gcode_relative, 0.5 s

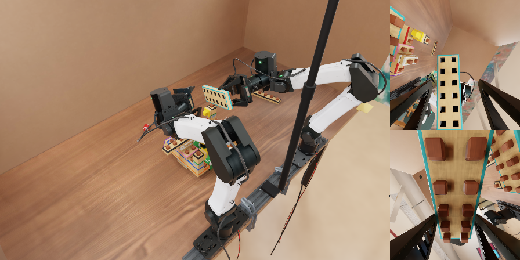R 255 -6 299, 24 96 -11, -46 2 -89, 63. L 336 56 280, 27 -95 -16, 44 -3 90, 81. Camera -251 601 912, 52 -48 -70, -68 -73 0

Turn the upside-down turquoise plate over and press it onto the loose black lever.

T1 G91 G1 X98.5 Y-48.9 Z-23.9 A-12.1 B3.9 C-15.9 S50.1
T2 G91 G1 X101.0 Y36.9 Z-44.3 A23.5 B-23.7 C-2.8 S54.3
